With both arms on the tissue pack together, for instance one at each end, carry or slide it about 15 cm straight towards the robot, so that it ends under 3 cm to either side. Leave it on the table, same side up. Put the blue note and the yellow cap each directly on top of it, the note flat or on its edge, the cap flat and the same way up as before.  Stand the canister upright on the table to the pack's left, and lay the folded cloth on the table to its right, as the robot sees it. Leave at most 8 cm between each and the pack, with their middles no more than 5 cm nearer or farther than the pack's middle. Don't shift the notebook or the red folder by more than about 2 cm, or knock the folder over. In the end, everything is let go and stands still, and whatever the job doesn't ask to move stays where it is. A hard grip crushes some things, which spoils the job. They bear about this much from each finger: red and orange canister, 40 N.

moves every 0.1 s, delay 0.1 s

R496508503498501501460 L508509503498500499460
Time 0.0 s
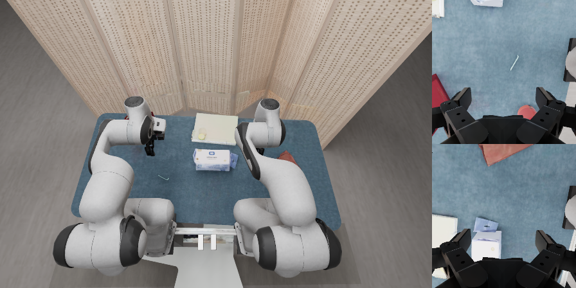C561 R554742377503600497504497400085e554656262 L428743378499600496503496400085e430656263

R492517506495501503460 L516517506496500497460
R484533511491502505460 L531533512493500495460
R477548516487503508467 L544547517490499493468
R471560521483504509476 L553558520487499492478
R468566525481504510485 L557563522486499491487
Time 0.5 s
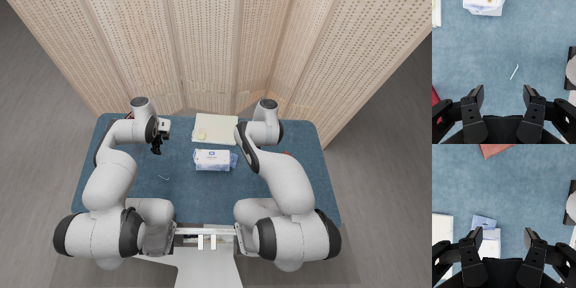C561 R550752379498599490502490401047e554653273 L437753380505599490502490401043e430653273

R466568528480504510493 L557564525485498491500
R466568530480505510500 L557564527485498491500
R468565529480504510500 L555561527485498492500
R471562528481504510500 L554560527485498492500
R477551525485503508500 L545550523488498494500
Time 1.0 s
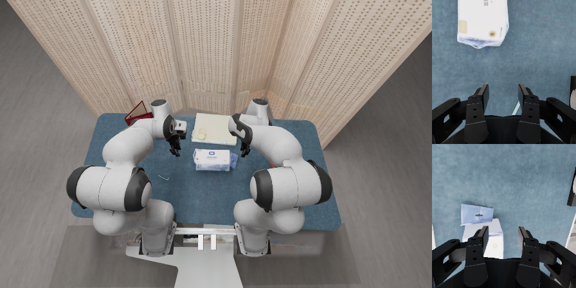C561 R540772386487595471499471404040e554648301 L455772386515596476501476403040e431649299

R482541521488502507500 L536541520490499495500
R488526515493501505500 L523526515494499496500
R491514510496500504500 L513514511497499497500
R494505506498500503500 L507506507
R495501504 L505502504
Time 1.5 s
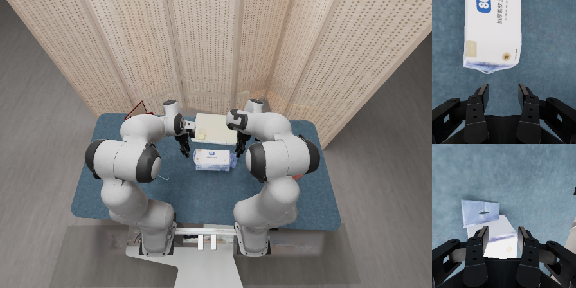C561 R536784391481590461499460408040e553652322 L465784391519592467500466406040e434651319

R495500502 L504501502
R496501500 L503501501
R497502499 L503502500
R498502499 L502502500
R499501499 L501502500
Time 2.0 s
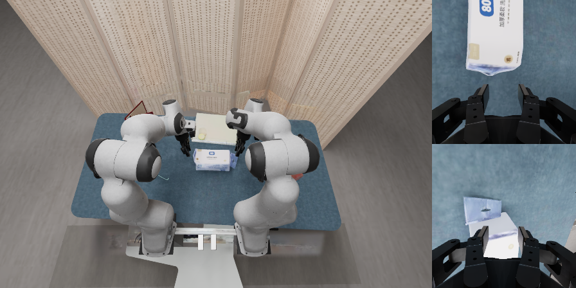C561 R535784392479590461500460408040e552652323 L466784391521592467501466406040e434652319

L501502500
hold
hold
hold
hold
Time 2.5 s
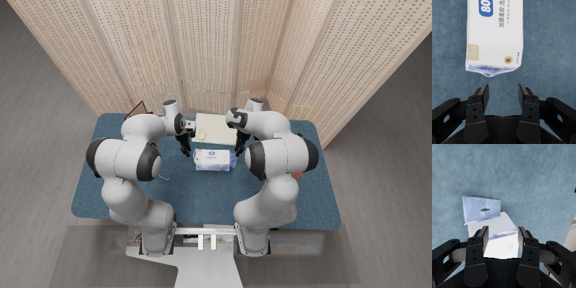C561 R535784392479589460500459409040e552652324 L466784391521592467500466406040e435652321

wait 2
R499511499 L501510500
R498521499 L502521500
R496536499 L504535500
R495549501 L505546498
R492546500 L508542497
R490538499 L510533496
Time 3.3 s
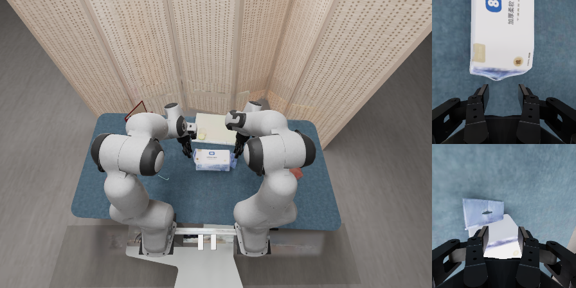C561 R534792392478589459500458409040e552654329 L467793392521592468500467406040e436654326

R487525500 L512520497
R485514502 L514509499
R483506503503500499500 L516502500
R481503504503500499500 L518499501
R486502504503501499500 L513499501
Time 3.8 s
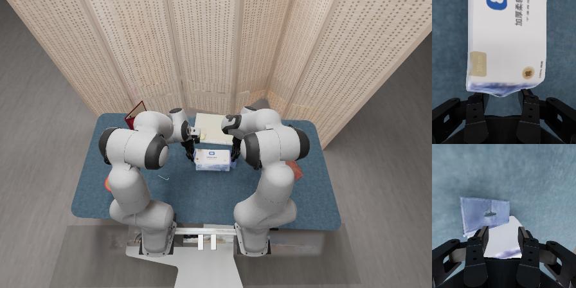C561 R529800390479588458502457410040e550657335 L472800391521592467499466406040e438657332

R490502504502501499500 L509499501
R493502504502502499500 L507499501
R493502504502502499500 L507499501
R493501501502502499500 L507498498
R493500498502502499500 L507496494
R494497486 L506494483
